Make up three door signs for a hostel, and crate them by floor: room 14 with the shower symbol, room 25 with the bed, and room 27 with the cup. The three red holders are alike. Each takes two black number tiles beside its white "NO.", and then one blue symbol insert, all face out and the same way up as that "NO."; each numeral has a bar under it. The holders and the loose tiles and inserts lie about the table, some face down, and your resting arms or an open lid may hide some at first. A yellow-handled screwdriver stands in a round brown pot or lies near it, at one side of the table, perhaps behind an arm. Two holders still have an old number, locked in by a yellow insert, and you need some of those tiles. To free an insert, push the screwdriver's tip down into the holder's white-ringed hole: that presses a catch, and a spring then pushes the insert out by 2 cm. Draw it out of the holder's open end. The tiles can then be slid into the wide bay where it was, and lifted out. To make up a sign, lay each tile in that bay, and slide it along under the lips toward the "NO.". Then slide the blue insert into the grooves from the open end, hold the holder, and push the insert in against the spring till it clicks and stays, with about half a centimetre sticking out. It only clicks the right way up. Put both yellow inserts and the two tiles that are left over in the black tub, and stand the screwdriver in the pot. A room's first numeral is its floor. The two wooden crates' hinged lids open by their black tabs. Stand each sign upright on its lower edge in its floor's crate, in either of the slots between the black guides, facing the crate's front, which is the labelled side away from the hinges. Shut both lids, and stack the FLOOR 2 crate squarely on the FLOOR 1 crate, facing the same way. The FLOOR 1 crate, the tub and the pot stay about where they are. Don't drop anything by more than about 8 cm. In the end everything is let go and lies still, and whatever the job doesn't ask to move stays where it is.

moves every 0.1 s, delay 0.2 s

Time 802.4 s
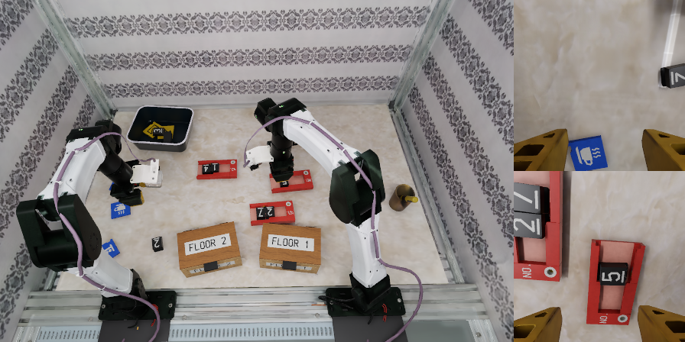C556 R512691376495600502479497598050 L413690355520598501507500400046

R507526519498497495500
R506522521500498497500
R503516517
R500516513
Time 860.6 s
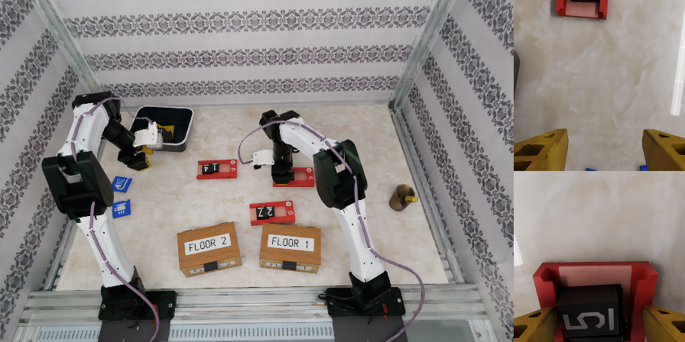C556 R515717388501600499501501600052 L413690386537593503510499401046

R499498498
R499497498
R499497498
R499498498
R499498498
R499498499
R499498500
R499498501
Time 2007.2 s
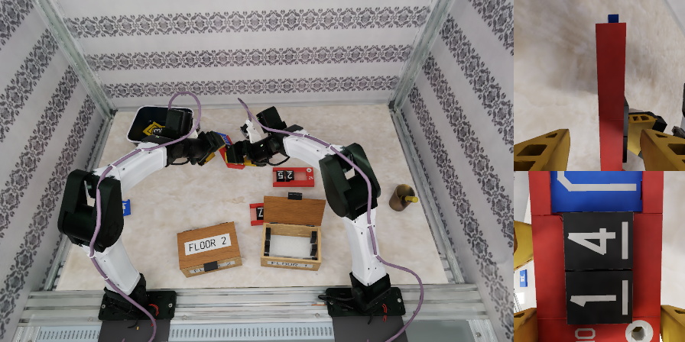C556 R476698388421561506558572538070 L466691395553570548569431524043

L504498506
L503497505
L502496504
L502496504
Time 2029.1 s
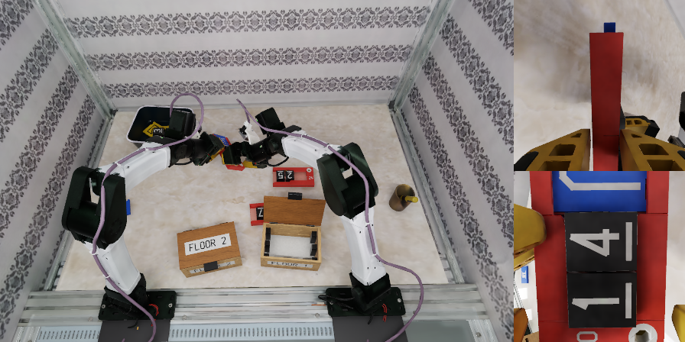C556 R476699387421561503557573539091 L466692396552570549567431527016

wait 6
R500501498499500500469
R500501498499500500469
R500501499499500500483
R500500498500500500491
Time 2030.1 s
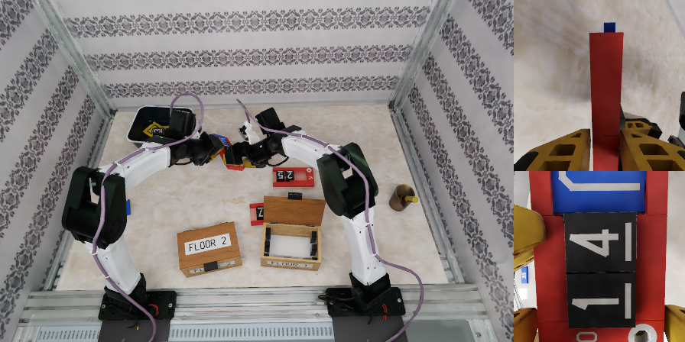C556 R476699387421561503557572538070 L466692396552570549567431527016

R500500498500499500490
R500500498500500500490
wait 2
L500500500500500500522
L500499501500500500522
R501498500 L500500500500500500515
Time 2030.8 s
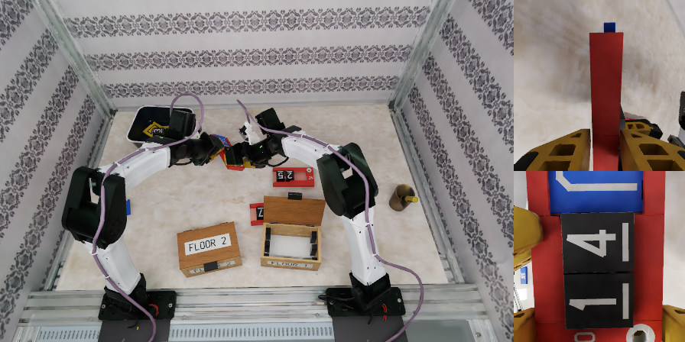C556 R476700387421561503557573538070 L466692396552570549567431527022

R499493502 L499503499
R498492503 L499503499
R498493502 L499504499
R499493503 L493501492496501501500
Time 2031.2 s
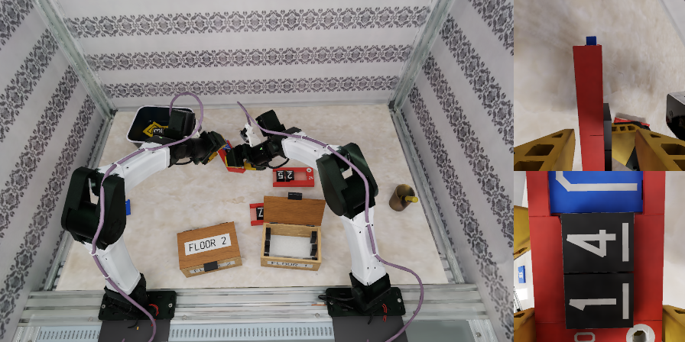C556 R476701386422562502558573536070 L467691397552569550567430526036

R499493503 L487498486495501502500
R499493502 L482489480495500502500
R498493502 L478484479496500503500
R498493502 L478486479497500503500
R499493502 L483496480495501503500
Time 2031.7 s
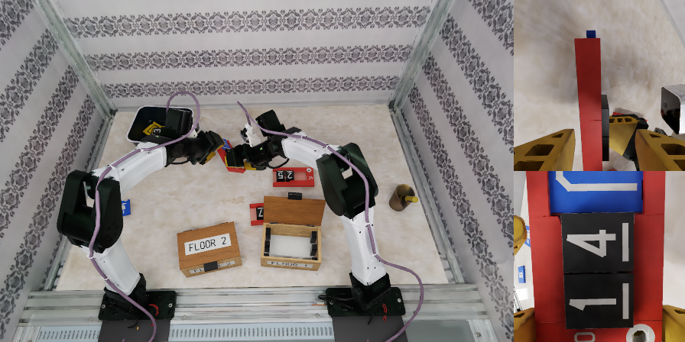C556 R476701386422562502558573536070 L464686394553568551566430527036

R499494502 L486502484495500504508
R499496501 L488506487496499504508
R499496500 L488506489497499504500
R500497500 L492509493497499503500
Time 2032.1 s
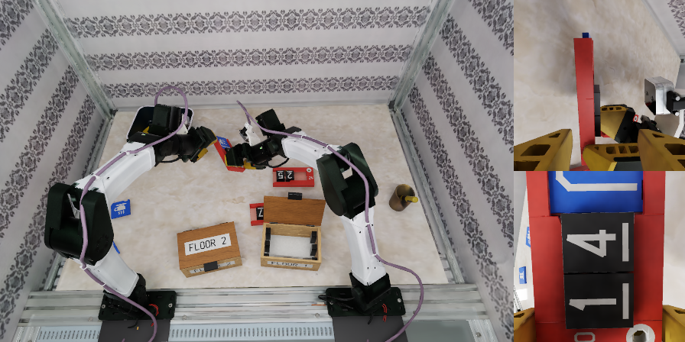C556 R476701387421562503558573537070 L461680391552568552565429527042

R500497500 L494514495497499504500
R500497500 L498519497496500504500
R500498500 L500520498496500504500
R500498500 L501521500496500504500
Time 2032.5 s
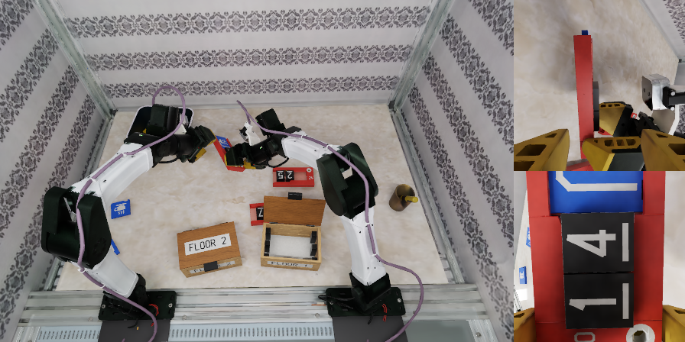C556 R476700387421561503558573537070 L460679390552567552565429526044

R500498500 L499521501496500504500
R500498500 L499521501496500504500
R500498500 L499521501496500504500
L499521501496500504500
L499521501496500504500
L499518500497500503500
L499512499499500503500
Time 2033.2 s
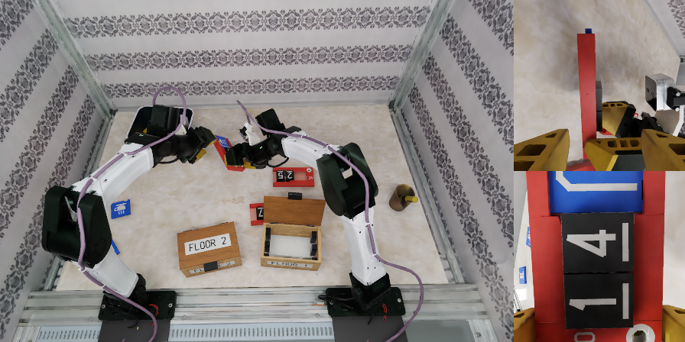C556 R476700387421561503558572538070 L460681391552569551566430528044

L499506499
L500502500
hold
hold
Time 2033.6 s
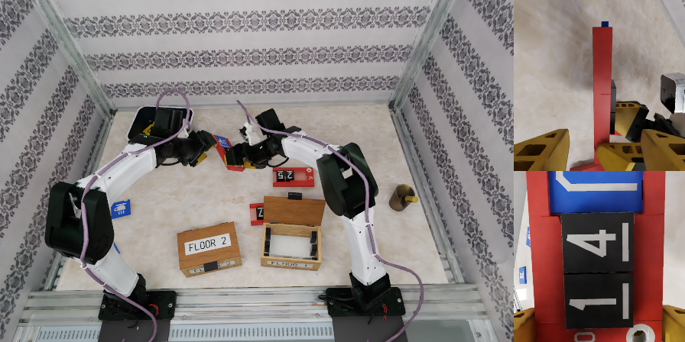C556 R476700387421561503558572538070 L460684390551570549567431529044

hold
hold
hold
L505504505501500499500
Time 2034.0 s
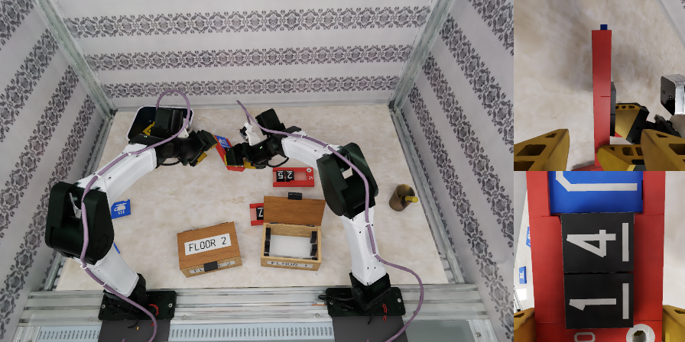C556 R476700387421561503558572538070 L460684390550570550567432528044

L509507510502500498500
L512513512
L511515510500500498500
L509512508
L507508507
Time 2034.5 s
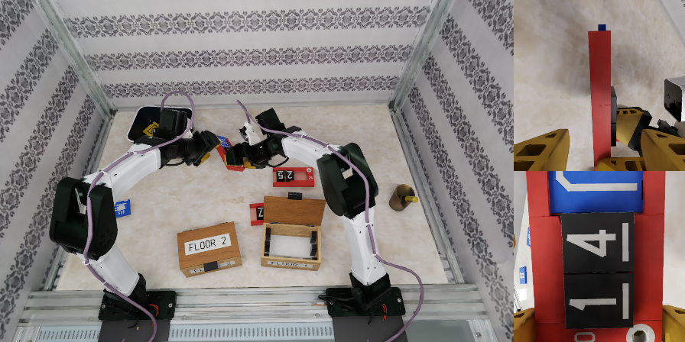C556 R476700387421561503558572538070 L463687392551570550568431526044

L505504506499498498500
L504504505498498498500
L504506504498498498500
L505505505498498498500
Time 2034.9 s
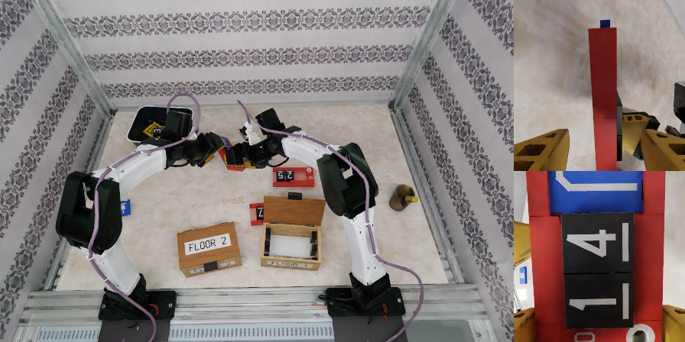C556 R476700387421561503558572538070 L465691394552570550568431525044

L506504506
L505503505
L503500505
L502496505
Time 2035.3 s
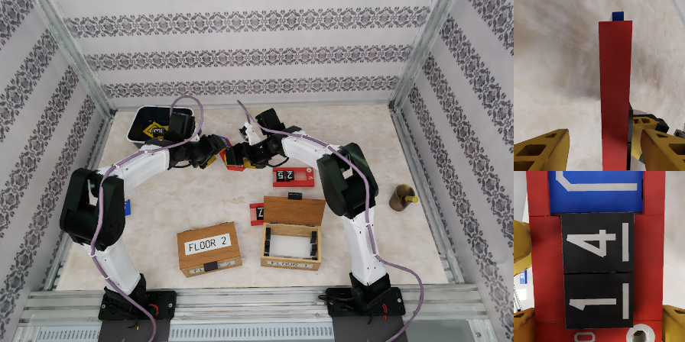C556 R476700387421561503558572538070 L466694394552571548568432526044

L501496504
L501496504
L501496503
L501496503
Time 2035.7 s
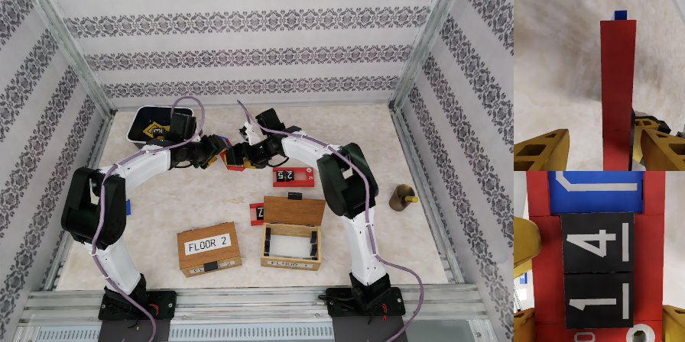C556 R476700387421561503558572538070 L466694395552570549568432527044

L501496503
L501496503
L501495503
L501495503
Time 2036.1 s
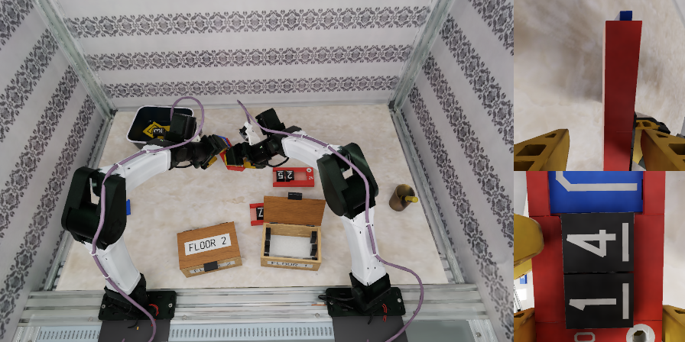C556 R476700387421561503558572538070 L466694395552571548567431529044

L500497502
hold
hold
hold
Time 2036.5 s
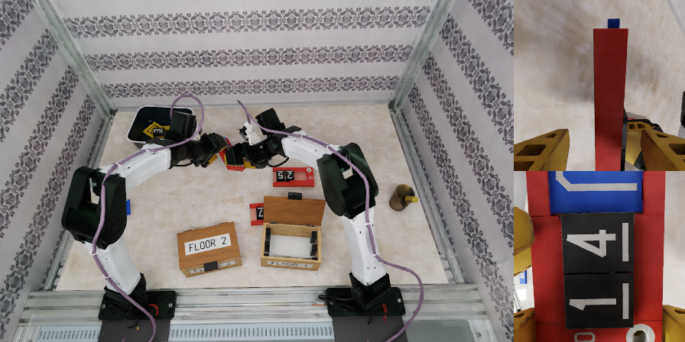C556 R476700387421561503558572538070 L467693396552570549566431528044

L500501499500500501464
L500500499500500501464
L500500499500500501481
L499501499499500501493
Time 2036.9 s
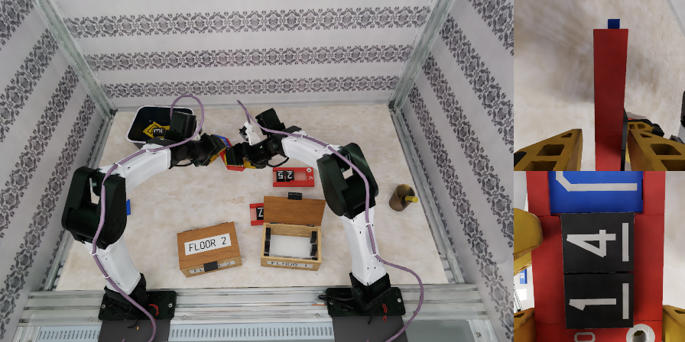C556 R476700387421561503558572538070 L467693396552569549566430528016

L499501499499500501493
L499501499499500501493
hold
L499501499
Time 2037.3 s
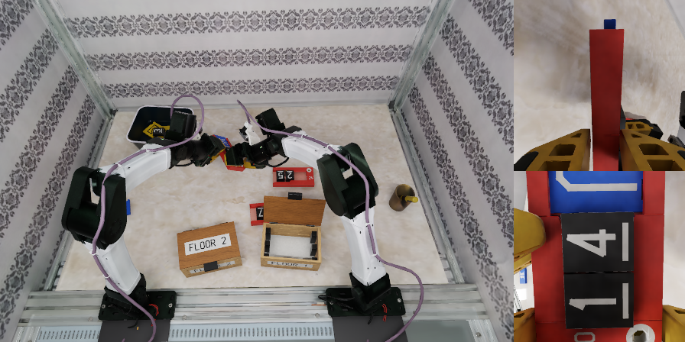C556 R476700387421561503558572538070 L467693396552570549566430528016

R500500500500500500522 L499501499
R500500500500500500522 L499502499
R500501500500500500515
R501505499 L502496501
R501507499 L503493502503501498490
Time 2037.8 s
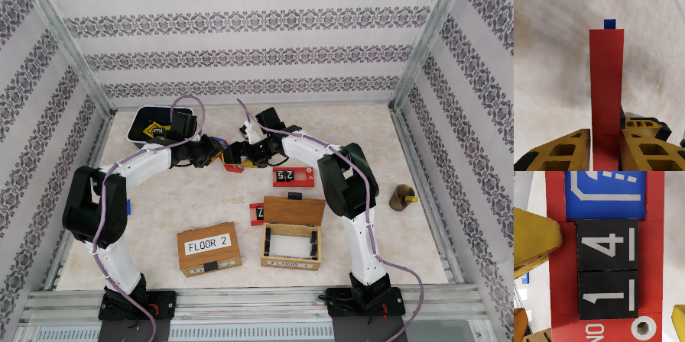C556 R476698387420560503557573539091 L466695395549572548568433531016

R501508499 L503493502503501498490
R510504497497499498500 L503493502503501498490
R519501494496499498500 L503493502503501498490
R527494493496499497500 L503493502503501498490
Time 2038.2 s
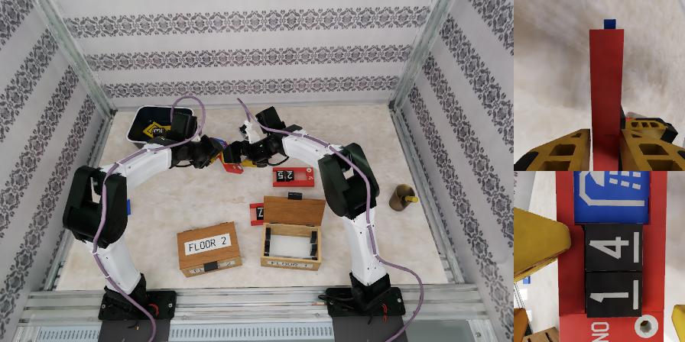C556 R476698387420560503557573539091 L466695395549573548568433531016

R532488493496500497500 L502494502502501498490
R531486491496500497500 L502495501
R523491489495499498500 L502496500
R519498489494500497500 L502496499
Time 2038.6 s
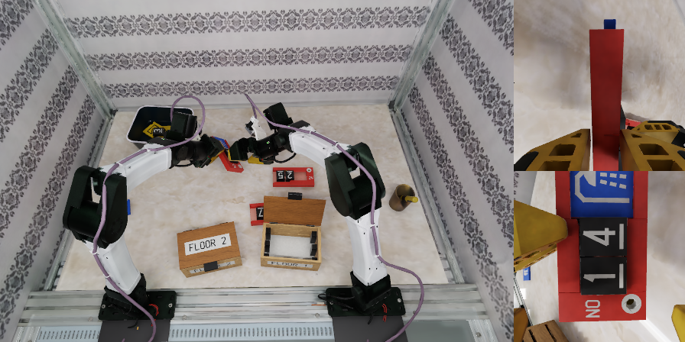C556 R483693388420560505557572540091 L466694396550571549567432530016

R516502490494501497500 L501497499
R514504492494502497500 L501497499
R508505492495501498500 L500497499
R503510491495501498500 L500498500
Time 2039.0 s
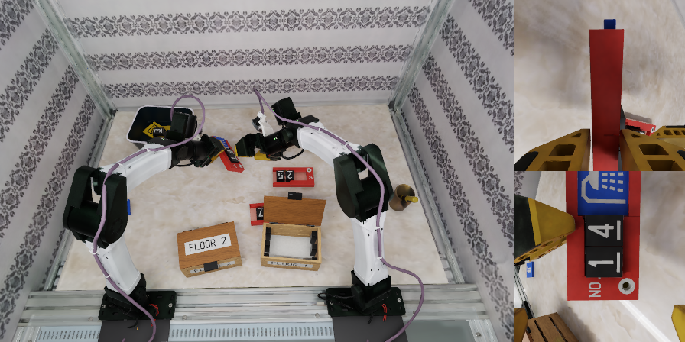C556 R486690388421561505557572540091 L466694396551571549567432529016

R499514489494500497500 L500498500
R497516490494500497500 L499498500
R496517491494500498500 L499498500
R495517491494500498500 L499498500
R495517491494500497500 L499498500
R497517492494501497500 L499498500
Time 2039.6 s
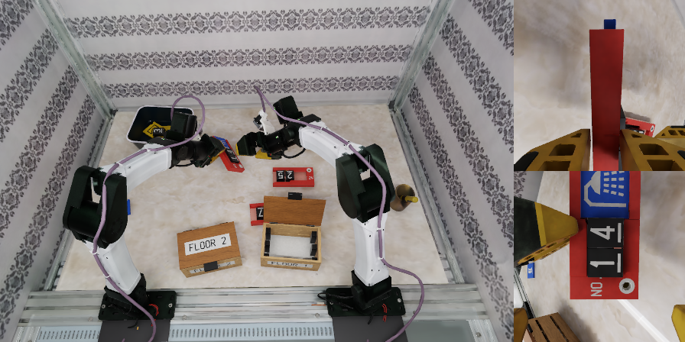C556 R487689388420560505557572540091 L467694396551571549567432529016

R498517493494501497500 L499498500
R499517494494501497500 L499498500
R499517494495501497500
R500517494495501497500
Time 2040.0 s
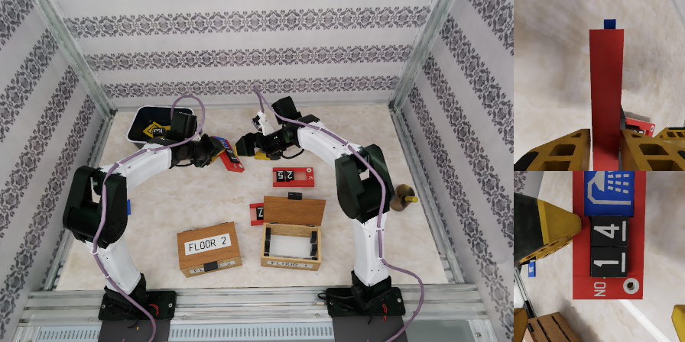C556 R486689388420560505557572540091 L467694396551571549567432529016

R501516495495501498500
R501513498497501498500
R501510501
R501508502
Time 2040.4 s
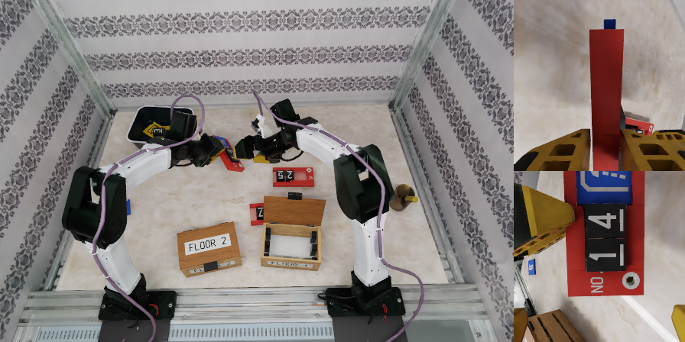C556 R485691386421561503557573538091 L467693396551570549567431529016

R501507502
R501507501
R500505501
R500502501
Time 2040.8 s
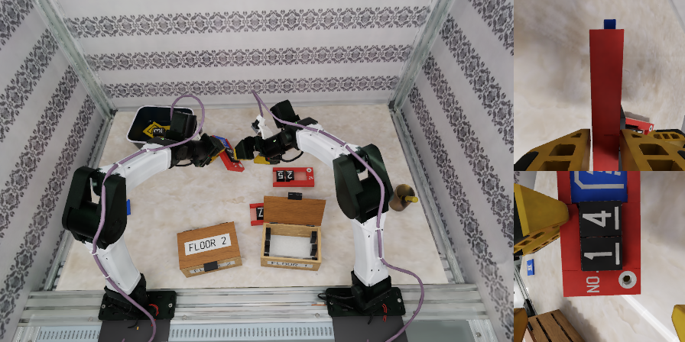C556 R486692386421562503558573537091 L467693396551570549567431529016

hold
hold
hold
hold
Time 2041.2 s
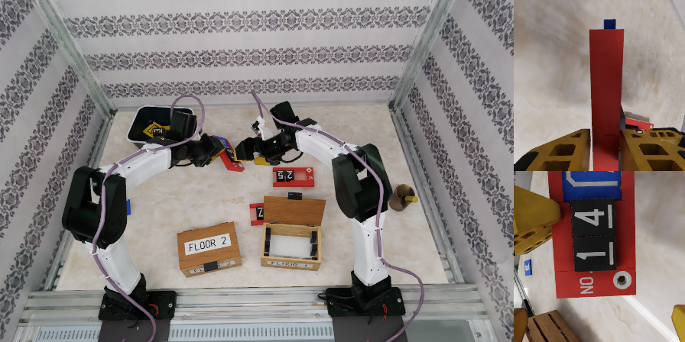C556 R486693386422562503559572536091 L467693396551570549567431529016

R493501503501500501500
R486504506502500502500
R481508505
R480507504
R483504504501500502500
R487501505
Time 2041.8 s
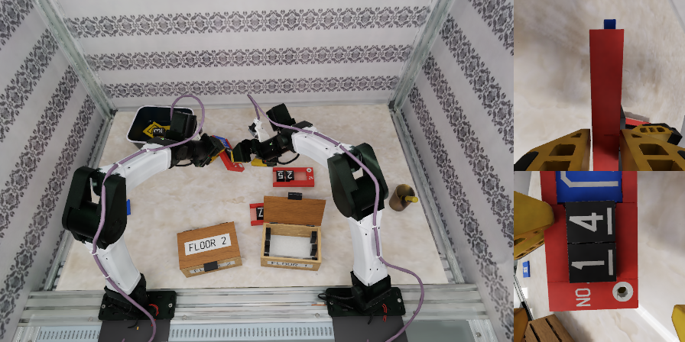C556 R482697386422562502558573537091 L467693396551570549567431529016

R491498506
R492497505
R491497504
R490498503502499501500
